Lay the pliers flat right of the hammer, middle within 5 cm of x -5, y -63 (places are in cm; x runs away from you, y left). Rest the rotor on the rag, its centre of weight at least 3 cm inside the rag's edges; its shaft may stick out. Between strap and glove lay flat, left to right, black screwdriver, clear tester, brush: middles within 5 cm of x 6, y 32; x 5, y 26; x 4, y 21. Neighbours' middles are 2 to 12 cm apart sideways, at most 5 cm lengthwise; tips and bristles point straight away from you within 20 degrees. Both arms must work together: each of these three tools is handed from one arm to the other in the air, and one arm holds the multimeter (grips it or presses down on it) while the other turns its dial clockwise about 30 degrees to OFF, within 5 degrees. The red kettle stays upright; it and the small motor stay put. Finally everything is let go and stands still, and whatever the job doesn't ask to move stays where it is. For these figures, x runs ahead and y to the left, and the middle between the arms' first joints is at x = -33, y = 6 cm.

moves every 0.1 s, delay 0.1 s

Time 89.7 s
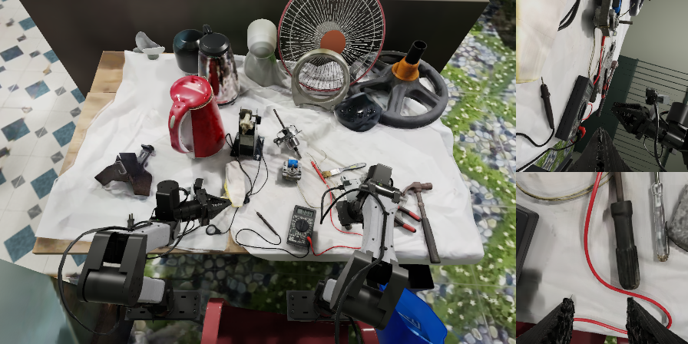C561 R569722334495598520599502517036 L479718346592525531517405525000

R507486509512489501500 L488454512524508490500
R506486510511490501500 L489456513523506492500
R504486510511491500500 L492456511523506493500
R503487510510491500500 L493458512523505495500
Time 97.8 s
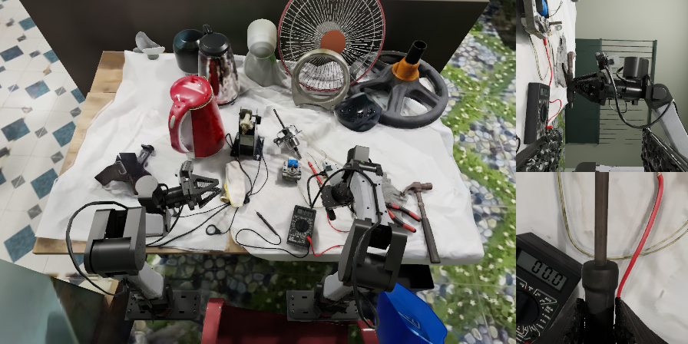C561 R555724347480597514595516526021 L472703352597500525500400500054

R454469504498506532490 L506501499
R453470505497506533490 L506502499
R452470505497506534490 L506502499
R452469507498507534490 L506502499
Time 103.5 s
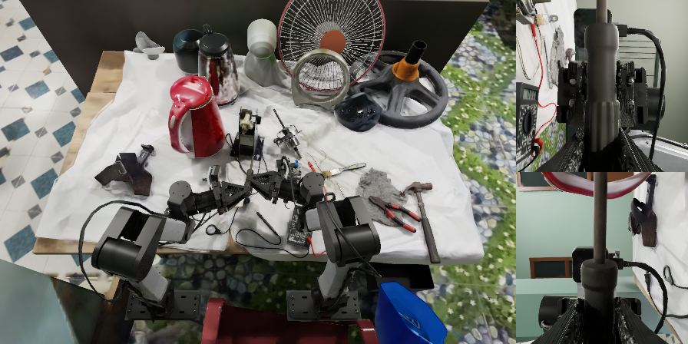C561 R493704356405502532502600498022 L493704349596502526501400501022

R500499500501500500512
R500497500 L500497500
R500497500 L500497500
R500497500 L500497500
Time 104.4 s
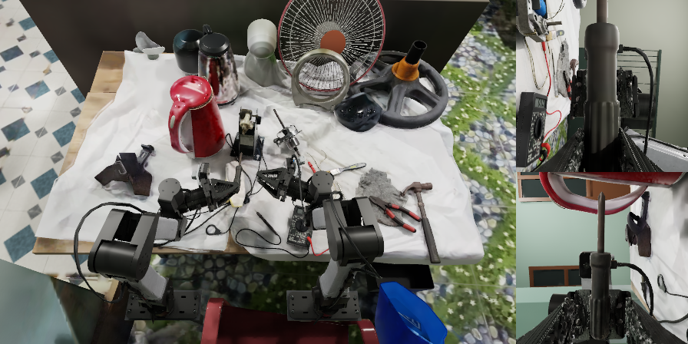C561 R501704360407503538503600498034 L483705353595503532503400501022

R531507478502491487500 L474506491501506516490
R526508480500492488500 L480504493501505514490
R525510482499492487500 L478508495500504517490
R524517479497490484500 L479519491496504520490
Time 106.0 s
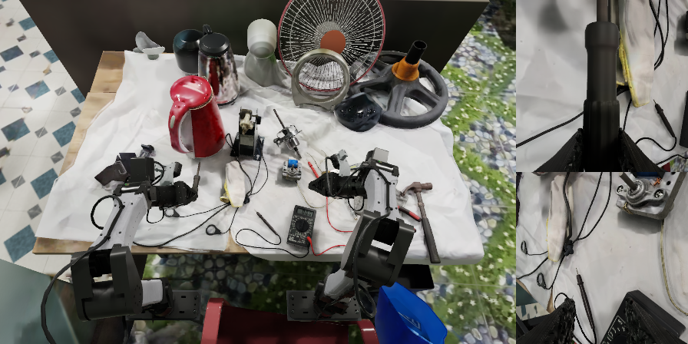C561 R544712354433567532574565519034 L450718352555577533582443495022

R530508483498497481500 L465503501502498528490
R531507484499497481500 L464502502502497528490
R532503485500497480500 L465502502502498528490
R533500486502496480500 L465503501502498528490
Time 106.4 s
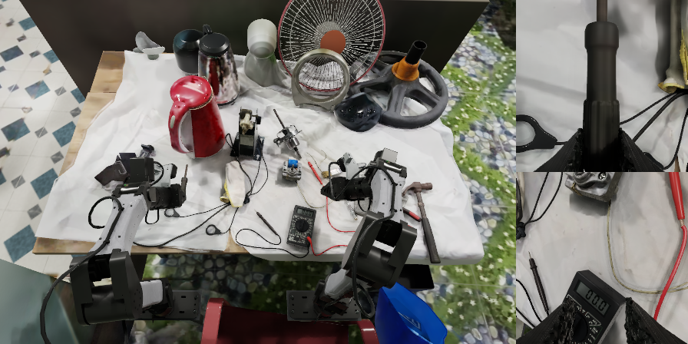C561 R555716352448580530585547522034 L439722352531588535595469496022

R531499487503497481500 L465511507502498526490
R531499489503497481500 L464518513502498524490
R524499491503497485500 L470520514502498519490
R521500492502498487500 L477526519501498512490
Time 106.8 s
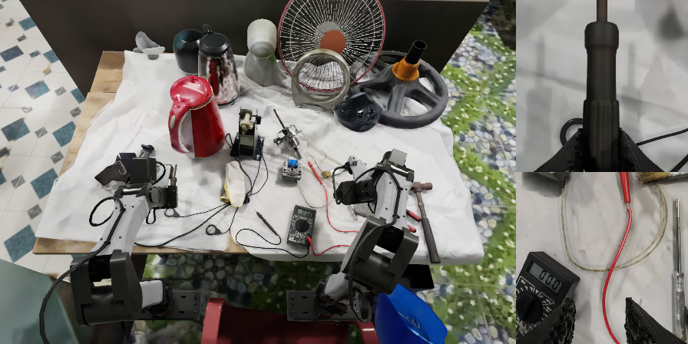C561 R566717350465589530593528526034 L431725353508592538600493496022

R519500492502498489500 L483527521501499507490
R517501491502499490500 L486525523502499503490
R514501491502499491500 L489521520502499502490
R508501490501499494500 L491514516503498501490
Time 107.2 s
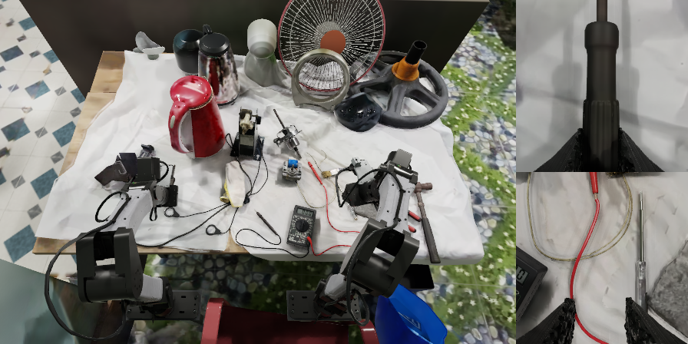C561 R573718350476592532595515528034 L427733358502593537600500495022

R507503489500499495500 L492510511503498500490
R508505488500500496500 L494508507
R508505488500500496500 L494509504
R507505488500500496500 L496510503
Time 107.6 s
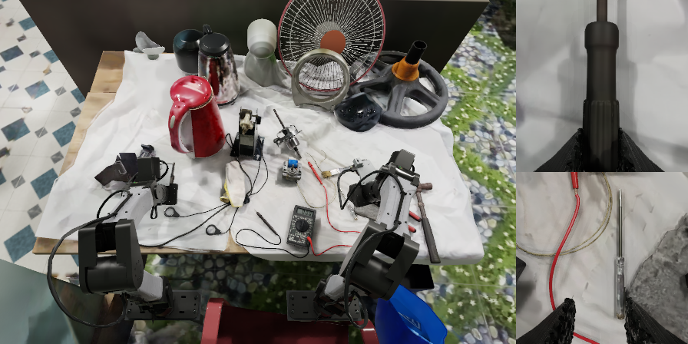C561 R577718349483593533595506530034 L426735361501592539600501495022

R505504490500500496500 L496510502
R505504490500500497500 L496509502
R505504489500500497500 L496509501
R503504489 L496508501
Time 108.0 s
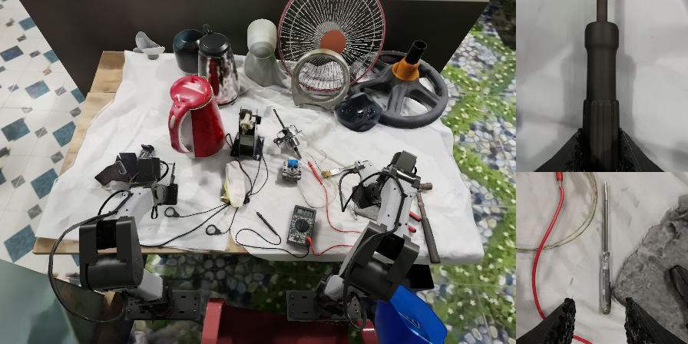C561 R580718349489593534595500531034 L426736362501592540600501495022

R499503489 L497508500
R497502490 L497507500
R496502490 L497506500
R495502490 L497506500
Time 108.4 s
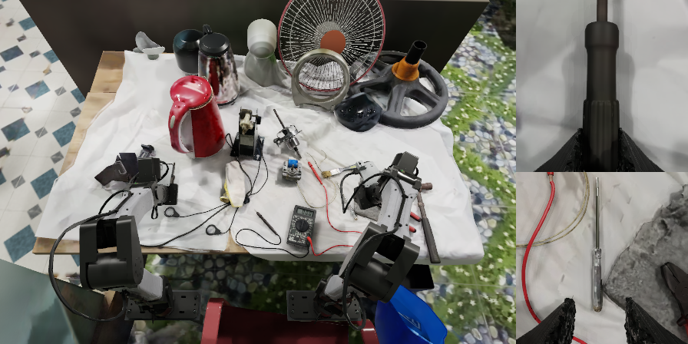C561 R581718349491594534595498532034 L426737362501592540600501495022

R495502490 L497506500
R495502491 L498505500
R496501494 L499503500
R496501497
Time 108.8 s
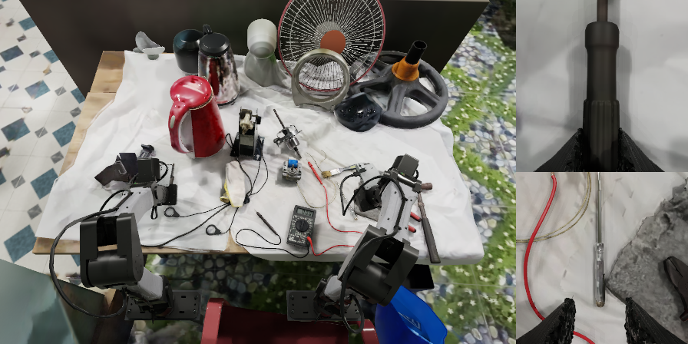C561 R581719347491594534595498531034 L425738362500592539600501496022

R496501498
R496501498
R497501499
R497500500
R498500500
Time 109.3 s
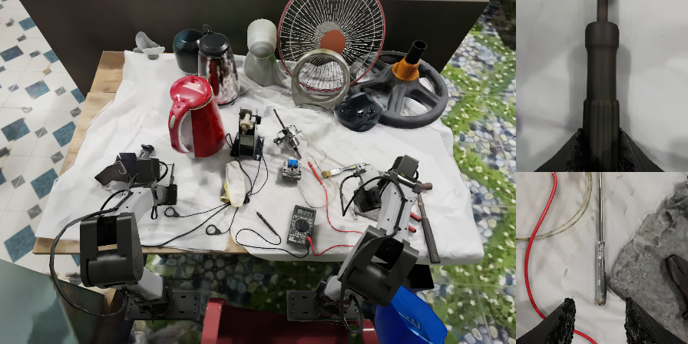C561 R581719347491594534595498531034 L425738362500592539600501496022

R498500500
R498500500
hold
hold
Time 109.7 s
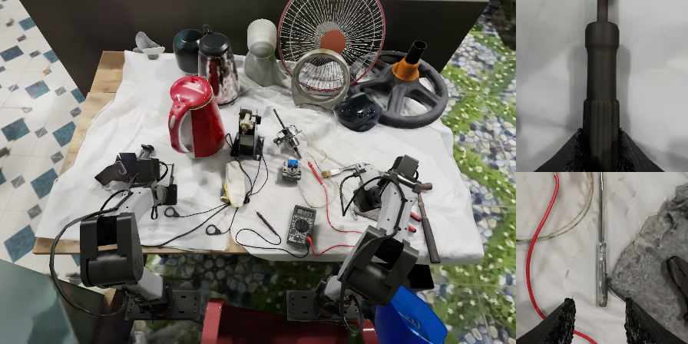C561 R581719347490593534595499531034 L425738362500592539600501497022

hold
R498512503497500499490 L500500500499500500524
R497524508494500498490 L500500500499500500524
R497530510493500497494 L501485495499500500520
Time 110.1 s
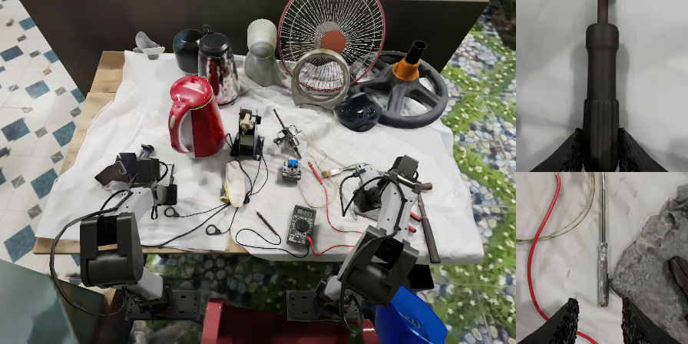C561 R580719347490594534595500531027 L425738362500592539600501497034

R499534512492501496500 L502470491500500499500
R502533513493501494500 L504456487
R506524511495502494500 L503457492
R506526512496502494500 L513458492501500492500
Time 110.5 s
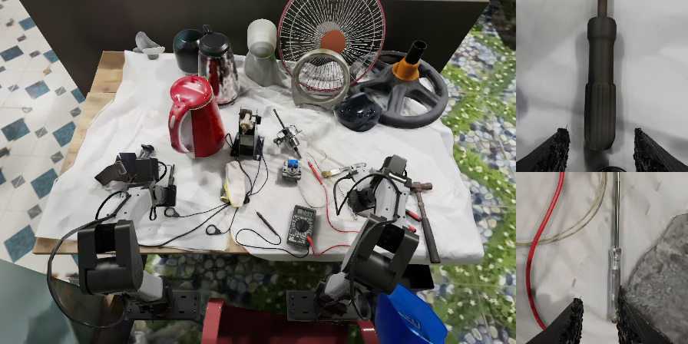C561 R578727348488596527595503532024 L425733360500592539600501497044

R505531512496502494500 L524464486499500485500
R504531511495501494500 L527469485498501483500
R504529510496501495500 L531467487500501481500
R505523510498501495500 L532469489501501480500
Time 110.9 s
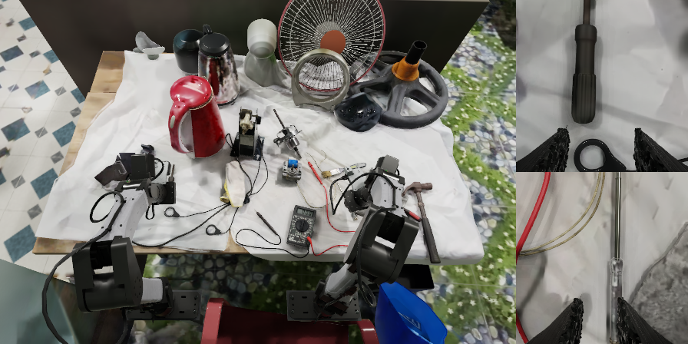C561 R577734350489597523595503531024 L429725357509592539600491499044

R505521509499501495500 L533470489501502480500
R504518507499500495500 L526474492501502485500
R504515506499500495500 L524475494501502486500
R505513505499500495500 L522476495502502488500
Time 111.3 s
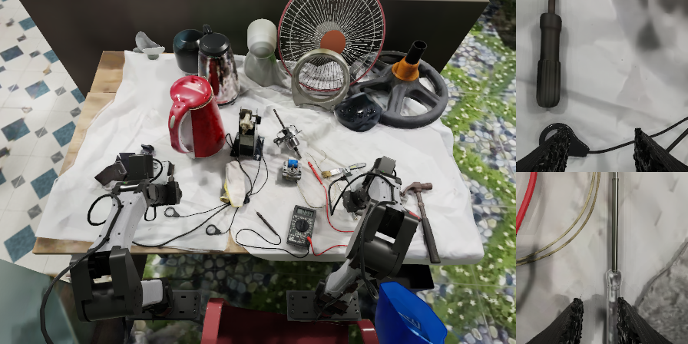C561 R577737351490597524595503531024 L435722354522590538597477500044

R504512505498500495500 L521475495502502488500
R504512504497500496500 L519475495503502489500
R503513504497501496500 L519476496502502490500
R504512504498501496500 L518477496502502491500
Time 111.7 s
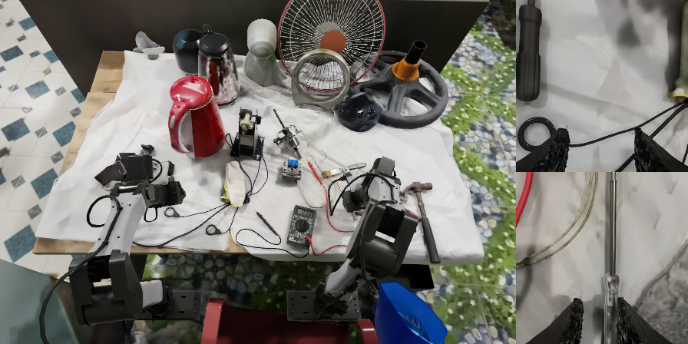C561 R578738352490597524595502531024 L438720353529588538595469501044

R504511504498500496500 L517477496502502491500
R503511504498500496500 L518477496503503491500
R503511503498500496500 L516478497503503493500
R503511503498500496500 L514480497503503494500
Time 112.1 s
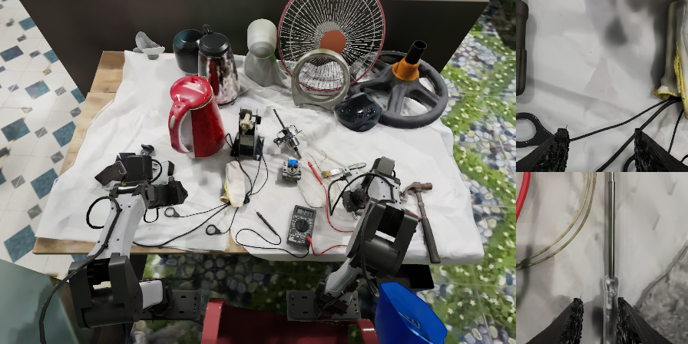C561 R578738352490596525595502531024 L440718352533586538593463502044

R503511502497500496500 L512482497503504496500
R503510502498500496500 L511483498503504496500
R503506501498501497500 L511483498502504497500
R503502501 L510483498502504497500
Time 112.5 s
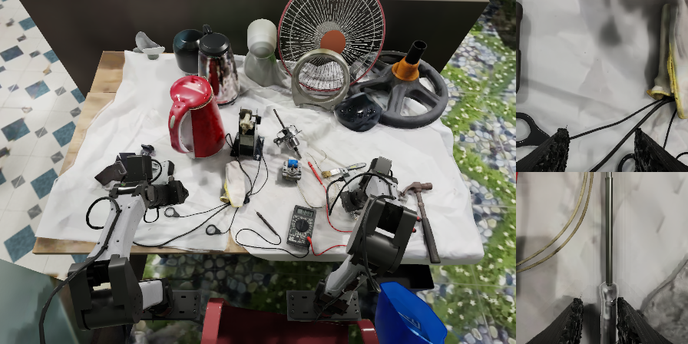C561 R578741353493597522595500531024 L441717352535586538592461502044

L508485498502503498500
L505490498502502498500
L503497498
hold
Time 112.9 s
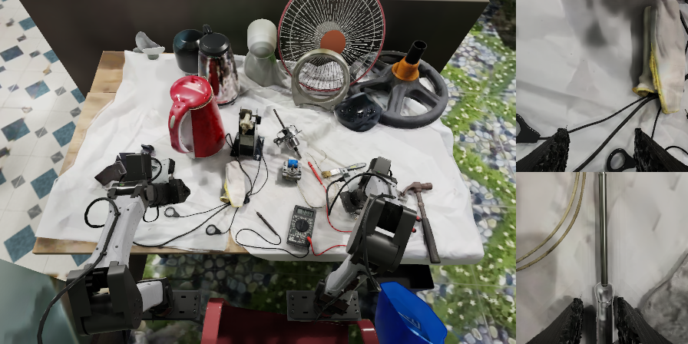C561 R578741352494597522595499530024 L443713352538584539591459499044

hold
hold
hold
R500499501501500500476 L500501501500500501510
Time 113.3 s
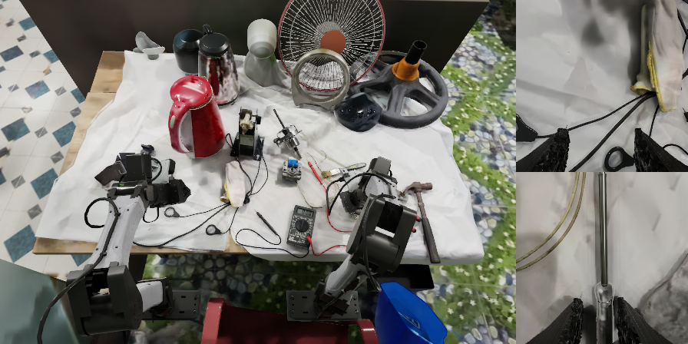C561 R578741352494597522595499530024 L443713351539584539591459499044

R500499501500500500476 L499501501500500501510
R499499501500499500491 L499501501500500501505
R499499501500500500491 L498501501
R500499501500500500491 L498501501
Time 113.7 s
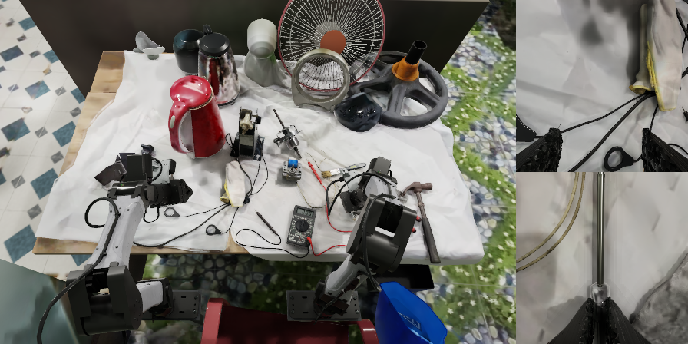C561 R579741353494597522595499530010 L444713351539584538591459498053

L498501501
L498501501
L498501501
R492486501 L502500501500500497500
R483474501 L506498501500500494500
R477462501 L509497501500501491500
R483463499 L509498501499501491500
R483459497502503503491 L511498501499501489500
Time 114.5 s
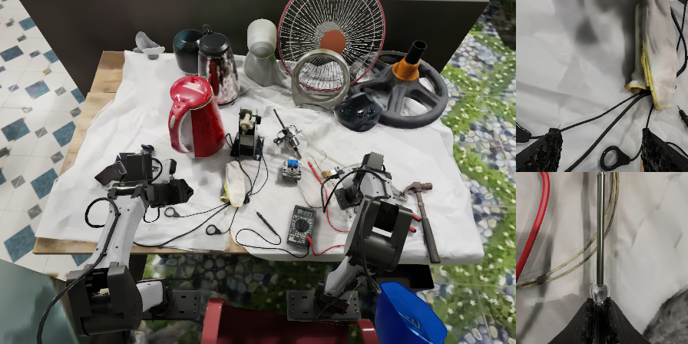C561 R573738354493598521595500532010 L445713351542583538590456497053

R480459495501504507491 L513497501499500488500
R475459494500504509491 L513496501499500487500
R467459495500504516491 L515496502499500484500
R462461495500505523491 L517496502499500482500
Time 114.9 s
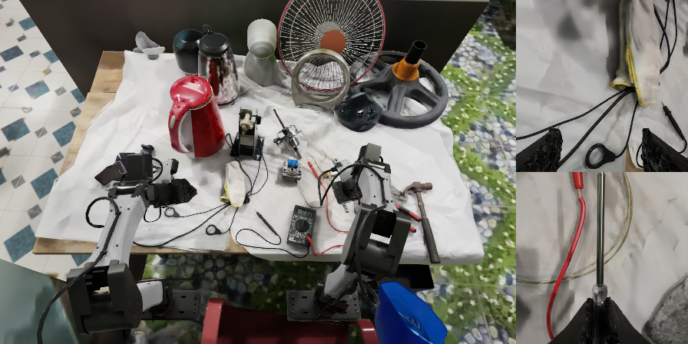C561 R568729355491597521595503530010 L448712351549579536586449496054

R458464494499506528491 L518496502499500480500
R454465494499507530491 L520496501499501479500
R451467494498507531491 L520498500498501479500
R449468495498507532491 L520500498497501478500
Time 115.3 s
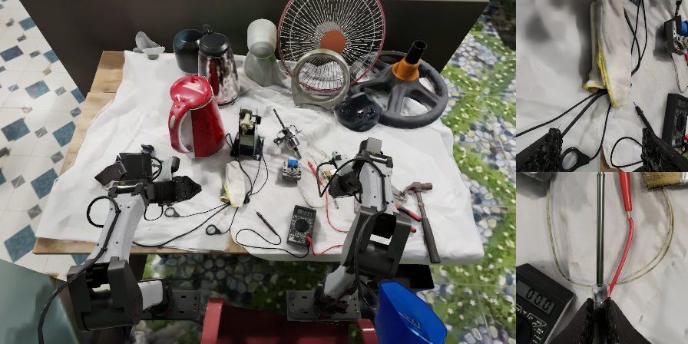C561 R559722355472594521594523524010 L453709352561571536577437495054

R448468496499506532491 L520500497497501478500
R448468497499507533491 L520499497497501478500
R448469497499507533491 L520498497497502478500
R448469496499507533491 L520498498497502478500
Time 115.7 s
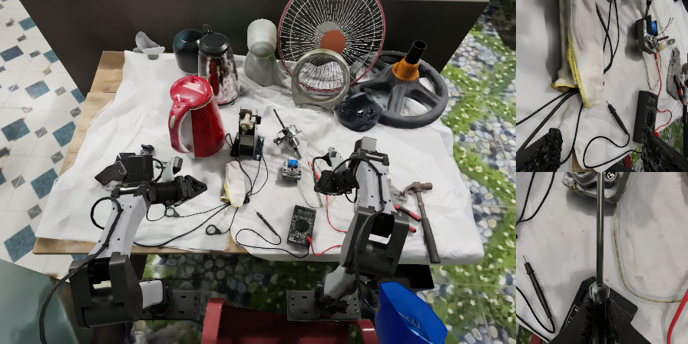C561 R546717356451584521587546517010 L458708352572560534565424495054

R449471495499507533491 L520498497497502478500
R450471496500507534491 L520498497497502478500
R451470498502507534491 L520496497498503478500
R452469500502507534491 L521495497498503478500
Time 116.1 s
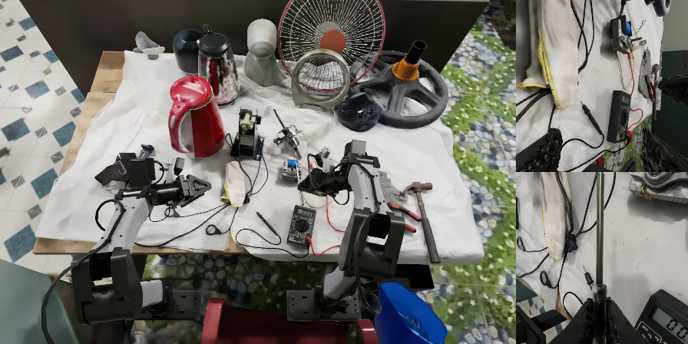C561 R532714355432570521572569507010 L462708352582548533551414497054

R452468502503507533491 L522495496498504478500
R453467503504507533491 L522494496498504478500
R454467504504507534491 L521493497499504478500
R456466505505507534491 L520492497499504478500
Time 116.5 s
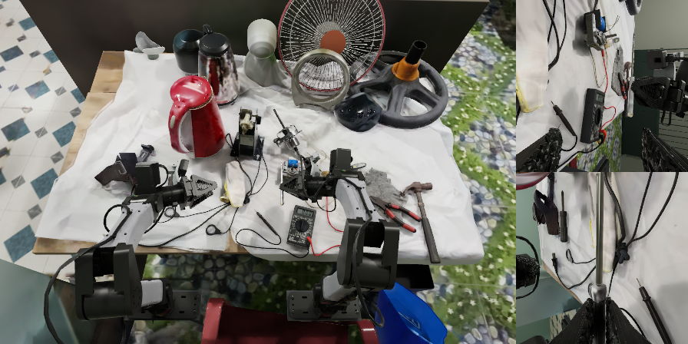C561 R517713354418551527553585499010 L468707352589533531535406499054

R457465508506506534491 L520490497500504479500
R457463508507505533491 L520488497501504479500
R455462507509505534491 L519486497502504480500
R452466504508505536491 L518484496503504480500
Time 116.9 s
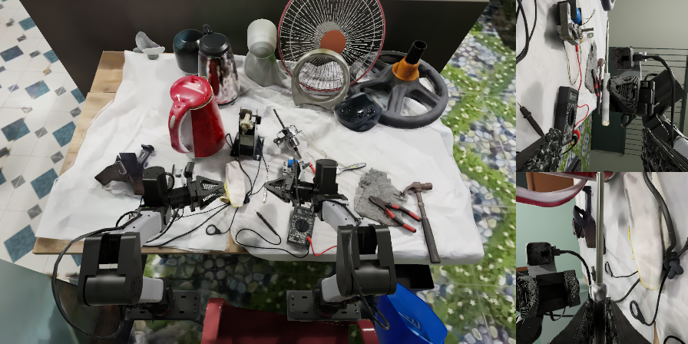C561 R505712356411531534530595492010 L474708352594516529516401503054

R462472500507504530491 L524483494504503485500
R474472499508504524491 L528483491506503490500
R485468498510504518491 L529485490506501495500
R496466500512504513491 L516491495504498497500
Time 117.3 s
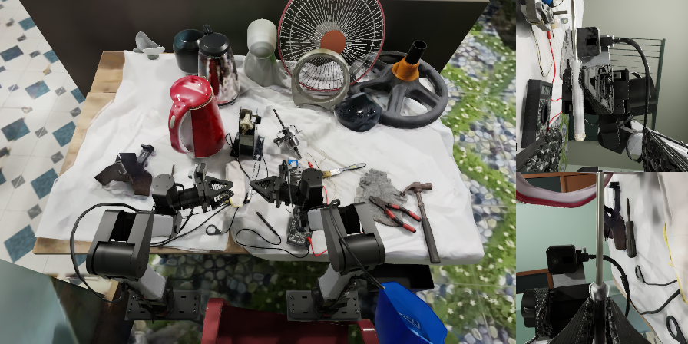C561 R494712356407515535511599488010 L483705351597503523503400502054

R503469502512504508491 L511499498501496498500
R505479500510503505491 L509501499500495499500
R505486499507503503491 L511503497499496499500
R505490498506502502491 L509504497499496499500
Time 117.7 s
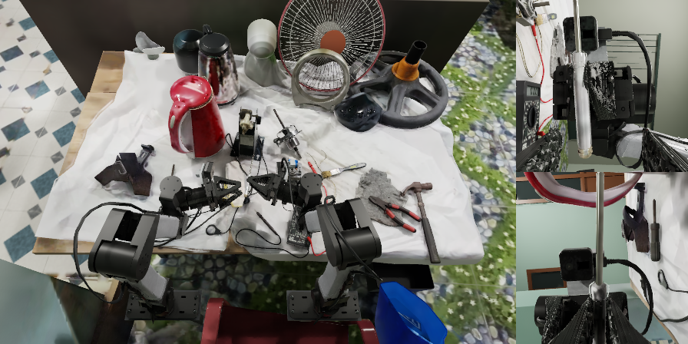C561 R493706357407506537503600493010 L488703350597501522502400499054

R504492499505502501491 L507504498499496499500
R503493499505502501491 L506505498499496499500
R502494500504501500491 L506505498499496500500
R501495500 L506506498499496500500
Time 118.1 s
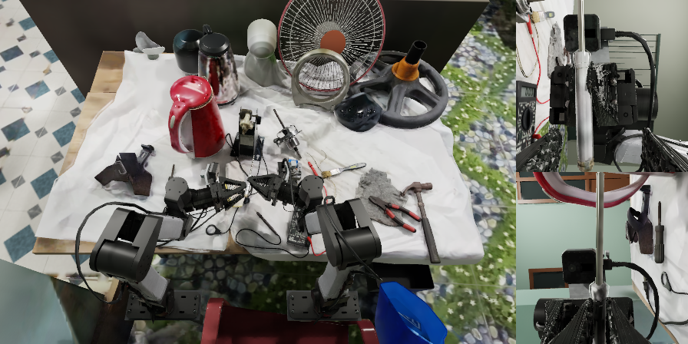C561 R493705356408503538502600496010 L492702349597501523501400499054

R501496500 L504506498499497500500
R501496500 L501506499499497500500
R500497500 L498506499499497500500
L498506499499497500500
